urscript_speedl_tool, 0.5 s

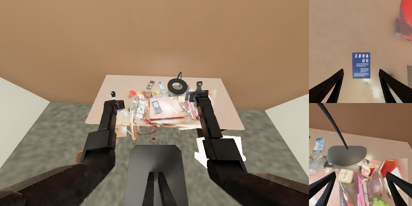R 293 512 387, 10 52 85, 99 -16 -2, 99. L -291 638 336, -12 91 41, 97 1 25, 68. Base. Camera 683, 1 87 50, 100 -1 0

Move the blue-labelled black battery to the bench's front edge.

speedl(in_tool([0.000, 0.000, 0.000, 0.00, 0.00, 0.00]), a=5) # right
rq_move(2) # right
speedl(in_tool([0.001, 0.004, 0.003, -0.01, 0.00, -0.01]), a=5) # left
rq_move(83) # left
set_base([0.000, 0.000, 0.000])
